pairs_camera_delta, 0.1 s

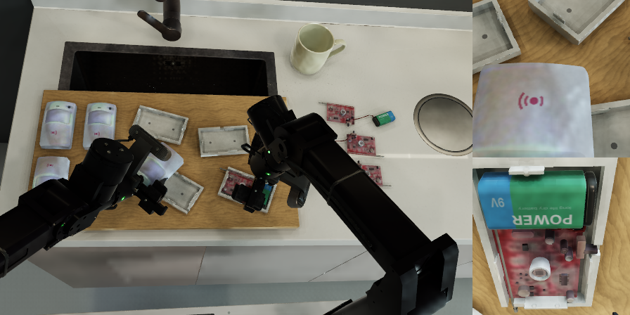R 18 40 851, -36 30 88, -33 84 -42, 73. L -162 27 816, 35 -18 92, 77 62 -17, 60. Camera 862, 12 -40 -91

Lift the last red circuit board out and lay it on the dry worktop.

R: rotation rx=+0.0 ry=+0.0 rz=+0.1 grip=-4 | L: position x=-1 y=-1 z=+0 rotation rx=+0.2 ry=-0.3 rz=-0.5 grip=-15
